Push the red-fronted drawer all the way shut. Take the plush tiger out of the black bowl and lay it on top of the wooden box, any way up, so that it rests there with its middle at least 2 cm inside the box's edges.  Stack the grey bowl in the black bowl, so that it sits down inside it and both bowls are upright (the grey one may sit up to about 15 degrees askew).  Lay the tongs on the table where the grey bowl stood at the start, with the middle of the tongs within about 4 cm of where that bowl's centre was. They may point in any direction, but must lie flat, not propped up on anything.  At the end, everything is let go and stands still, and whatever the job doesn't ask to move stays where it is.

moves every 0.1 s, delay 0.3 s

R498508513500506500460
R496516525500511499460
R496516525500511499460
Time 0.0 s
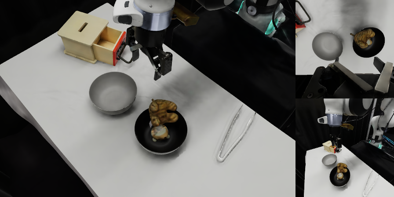C556 R500646372493600496568502427085e585526445

R495520531500514499469
R495521533499516500485
R495522534499518500492
R495524537499519500500
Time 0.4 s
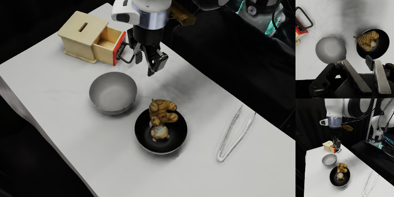C556 R499650378494600497563502422048e584526446

R495524538499519499500
R495523536499519499500
R495524537499519499500
R495525537499520499500
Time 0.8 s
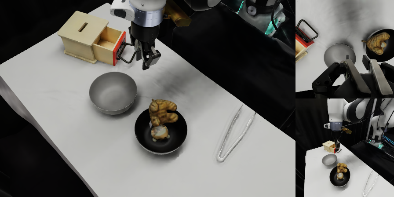C556 R497656389495600499550501413036e583527447

R496524535499519499500
R496524535498520499500
R496525535498520499500
R496524534498519499500
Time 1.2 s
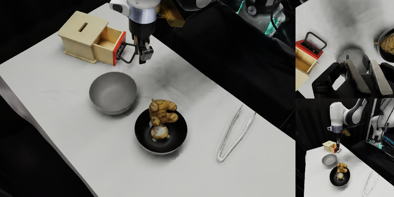C556 R495664402496600500532502405036e580527447

R496525535498520499500
R495525536498520499500
R495524534498520499500
R495525535499520499500
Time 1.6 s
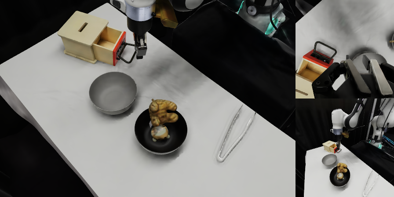C556 R494670412497600501517501401036e578528448

R495525535499520500500
R495525534499519500500
R493526535498519500500
R491526536498520499500
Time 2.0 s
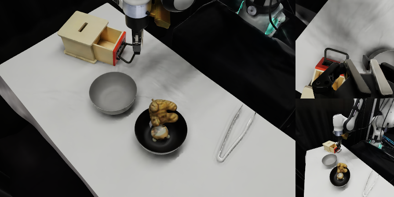C556 R492678425499600502497502400036e573531447

R490523532499518499500
R480518525499516500500
R468514517499515500500
R459508511499511500500
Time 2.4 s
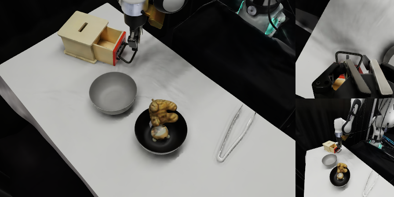C556 R491686436500600501480501402036e567534447

R455506509499508500500
R454504509499505499500
R454504510499504499500
R466503506
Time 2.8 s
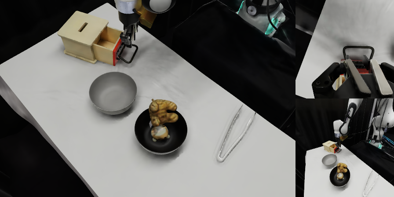C556 R484688442500600501471501404036e562537447

R467502506
R469502505
R470501505
R475501504
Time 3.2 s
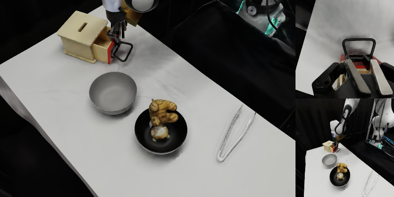C556 R474689445500600502467502405036e557541447

R477501503
R480501502
R482501501
R483501501
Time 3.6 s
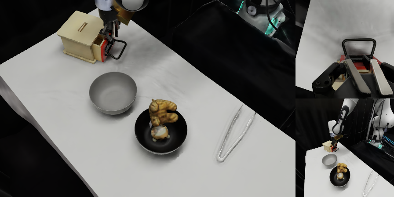C556 R467689447500600502467502406036e553544447

R483501501
R484501501
R484501501
R486501500
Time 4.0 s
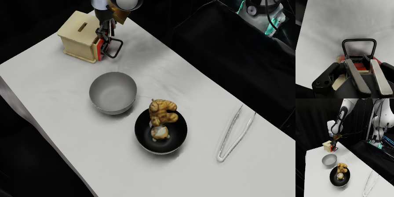C556 R463689449500600503467502406036e551546447

R489500499
R491500498
R493500497
R494500497
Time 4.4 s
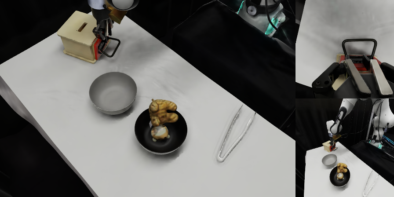C556 R461690449500600503467503406036e550547447

R494500497
R495500498
R496500498
R497500498
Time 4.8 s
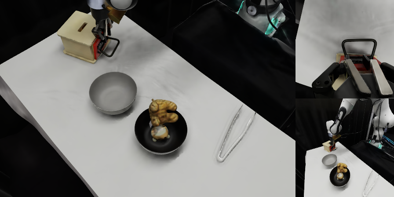C556 R460690449500600502467502406036e550547447

hold
hold
hold
hold
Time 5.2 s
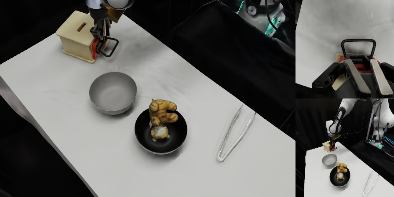C556 R459690449500600501467501406036e549548448

hold
R512491494501502500500
R524482487503505499500
R530479474504507499518
R537477464505509499518
R540476460506509499517
R535480474506507499500
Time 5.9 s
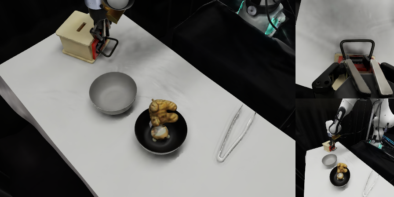C556 R459689447501600501466501406037e550548447

R534482477507508498500
R533483479507509498500
R534482475508510498500
R529484482507508499500
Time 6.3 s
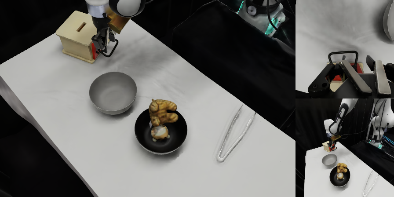C556 R466685432502600502459503409054e555545441

R529483479507508500500
R529483478508509500500
R532482474508510499500
R527484482507508499500
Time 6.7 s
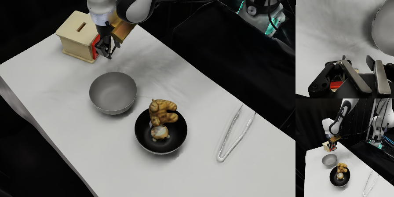C556 R471684423504600505452507412054e558544437

R525483480508508500500
R523482479508508500500
R524481474509510500500
R519483481508508501500
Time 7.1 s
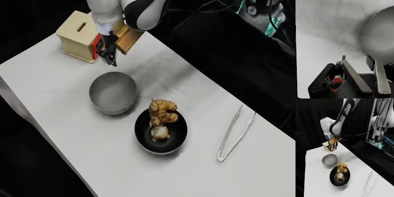C556 R478682412507599509445511417054e562543433

R519483480508508501500
R519483479509509501500
R521483475509510500500
R515485482509507501500
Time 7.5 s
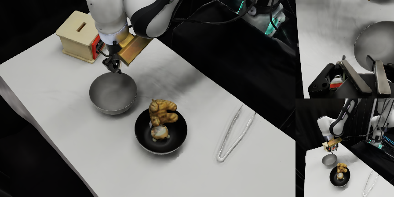C556 R483679403509599511440514421054e564542430

R515486480509507501500
R515488478509509502500
R517489473510510502500
R512492480509508502500
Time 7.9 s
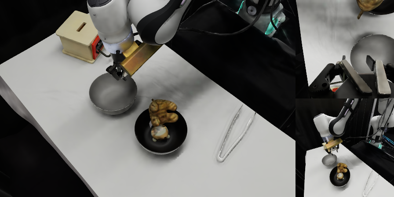C556 R489676392512598514435519427054e567542427

R512494477510508502500
R512495475510509502500
R514494470510510501500
R510495478509508502500
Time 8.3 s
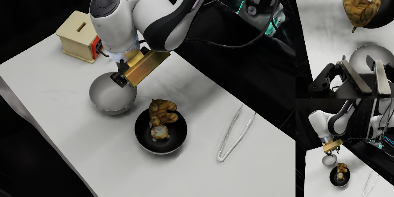C556 R494673383514598516430522432054e569543424

R511495475509508502500
R511495474508509502500
R512494473508510501500
R511494474508509501500
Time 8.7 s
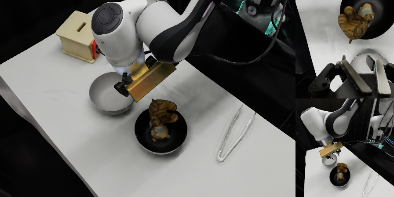C556 R498671374517596520426526438054e570545420

R509495477507509501500
R507497481506508502500
R506498485505508502500
R506498488505507502500
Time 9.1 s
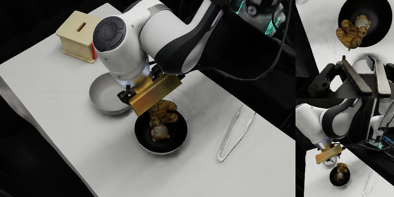C556 R502669365519595524423529444054e570548416

R505498491505506501500
R505498492504506501500
R504498493504506502500
R504498493504506502500
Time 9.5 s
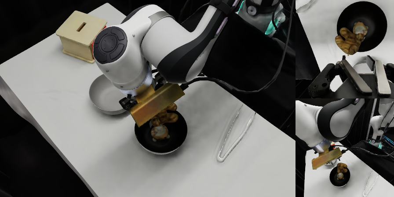C556 R504668360520595525420531448054e570551414

R505498494504506502500
R504498496504505502500
R502499498504504502500
R501499500504504502500
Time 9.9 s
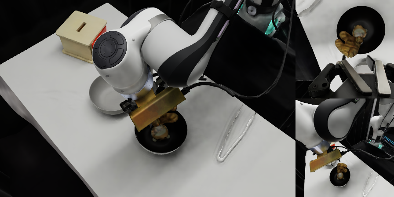C556 R505668357521594525419532450054e569552412

R501499501504504502500
R501499502504504502500
R501499502503504502500
R501499502503503502500
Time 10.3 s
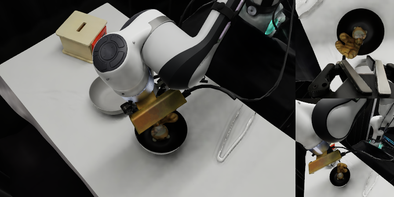C556 R506668356522594526419532450054e569553412

R500499502502502502500
R499499503
R498500503
R497500504
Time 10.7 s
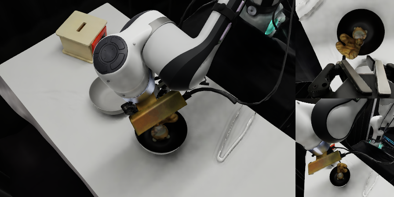C556 R507668356522594527417532454054e570553411

R498500503
R499500503
R499500502
hold
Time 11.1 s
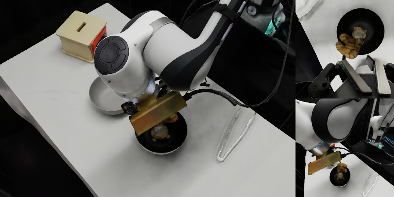C556 R506667356521594527417532455054e570553411

hold
R502510504
R503518506
R504524507
R503521505
R503519505
R503515504
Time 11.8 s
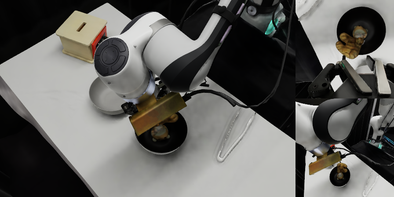C556 R507670357522593528417533455054e570554411

R503513503
R503511503
R503511502
R504511502
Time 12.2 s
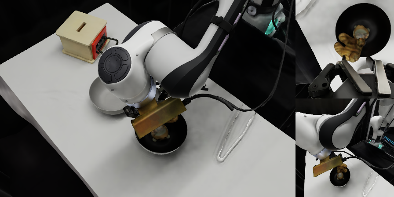C556 R507675359522593529417533456054e569555410

R504512502
R504511502
R503508501
R502505500
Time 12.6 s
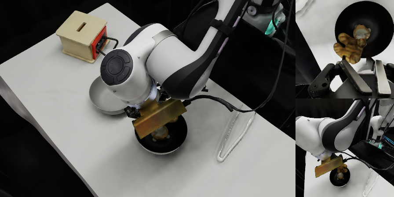C556 R508678360521593529417533456054e569556409

R502503499
R502502499
R502502499
R502502499
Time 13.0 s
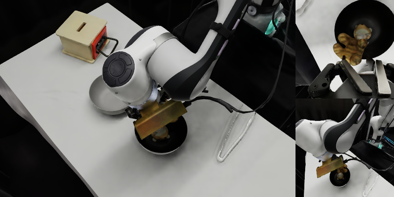C556 R508679360521593529417533456054e569556409

R503500499498500499460
R503498500499500499460
R502497500499500499460
R502497500499500499463
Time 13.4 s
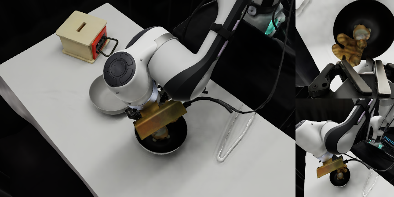C556 R508680360520594529416532455053e569556409

R501497500499500499475
R501497500499500499479
R501497500499500499479
R501498500499500499479
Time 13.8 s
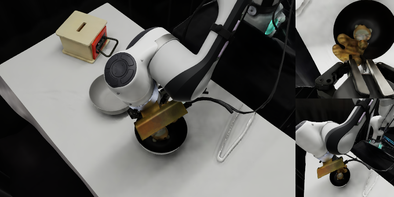C556 R508681360520594529417532455021e569556409

R501498501
hold
hold
hold
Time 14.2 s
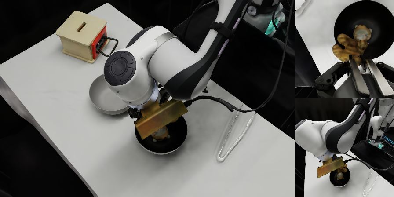C556 R508680360521594528417532454021e569555410

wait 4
R500483499499501501490
R500465499498502502490
R495448507495505506490
R491436518493508510490
R486448533493509511490
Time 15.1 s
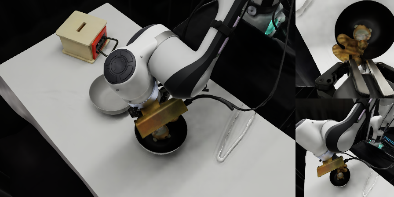C556 R508678360521594527417532454021e570554411

R483465544494509511490
R481482550496508510490
R486495539499505508490
R483500538500504508490
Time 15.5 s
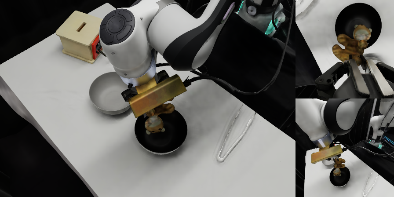C556 R504663362516597518413522456021e573544419

R479500537499503509490
R474498541498504510490
R479496534499503508490
R479494537499503507490
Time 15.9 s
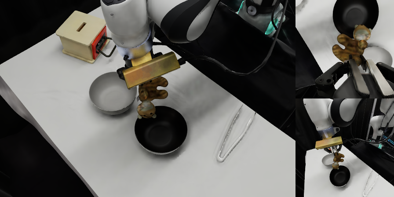C556 R500661373511599512409515462021e576537427

R477492538498502508490
R473492542497503509490
R478493535498502507490
R479493537498502507490
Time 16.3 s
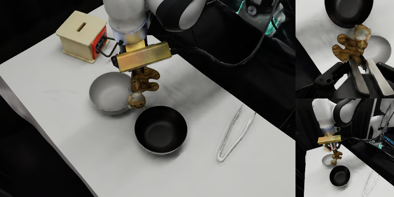C556 R494661383505600508406507466021e577534432

R478492537498502508490
R474493540497502509490
R480493533498501507490
R479493535498502507490
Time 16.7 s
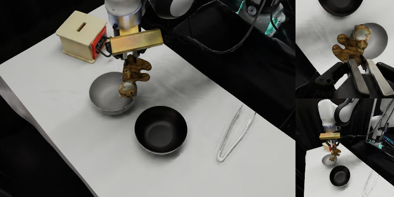C556 R487661393499600503405500470021e577532437

R478492535497503507490
R474492538496503508490
R479492530497502506490
R479492531496503506490
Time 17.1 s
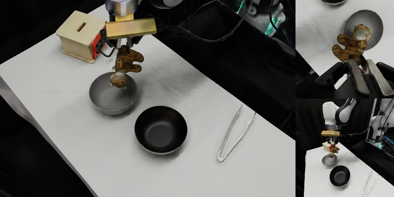C556 R481660403493600500404493474021e577531441

R478492531495503506490
R475492535494504507490
R480493528496503506490
R479493530496503506490
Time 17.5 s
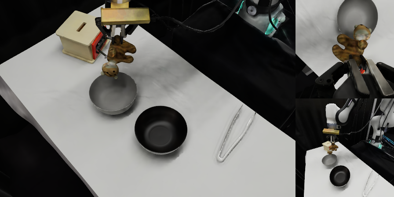C556 R474660415486599497404486478021e576530445

R477492530495503507490
R474492534494504508490
R479492528495503506490
R478493530496503506490
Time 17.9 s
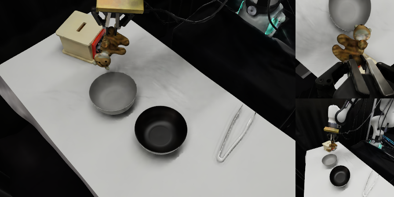C556 R468659425480598493404479482021e575529447

R476493529495503506490
R472493532494504507490
R476495525496503506490
R474496528497503506490
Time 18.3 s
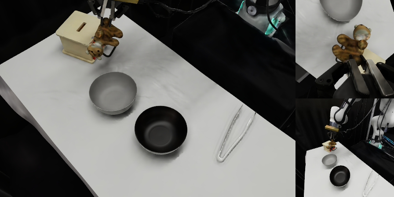C556 R463658434475596490404474487021e574529449

R471496529496503507490
R466497533496504508490
R469498526497503506490
R466500528498503506490
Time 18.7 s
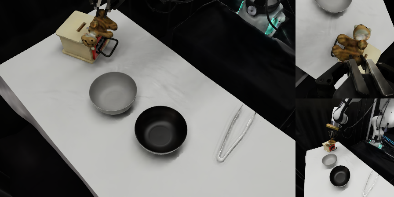C556 R459657444469594486406468493021e573530452

R464502526498502506490
R463503526498502506490
R464505526499502505490
R468505519499502503490
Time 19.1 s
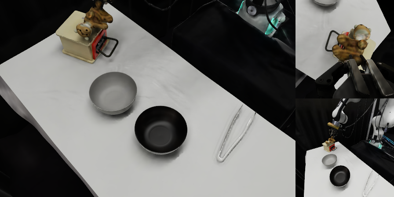C556 R454655454462591482408461499021e571530455

R472510511499501503490
R476514503499501503490
R479517500499500503490
R480517501499501503490
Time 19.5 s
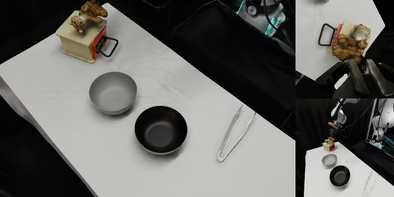C556 R450655461459589482409458502021e568531456

R480515502
R479514503
R479513503500501503490
R479512502500501503490
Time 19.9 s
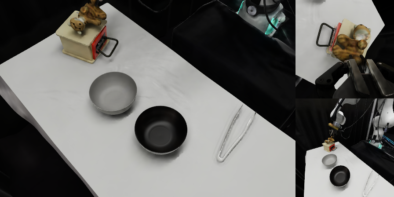C556 R449659462457588480410457504021e566533456

R480510501
R481508501
R481505500
R481504500
